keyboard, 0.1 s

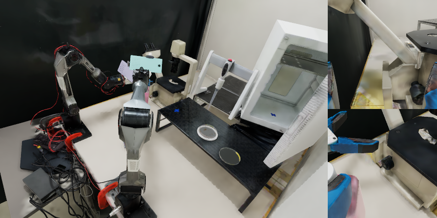R -52 521 915, 0 48 88, 100 -1 1, 37. L -51 614 1151, 72 11 69, 68 9 -73, 139. Camera 855, 7 60 79, 99 -12 0

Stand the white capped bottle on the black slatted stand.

R> d8 r17 s5 e1 x37
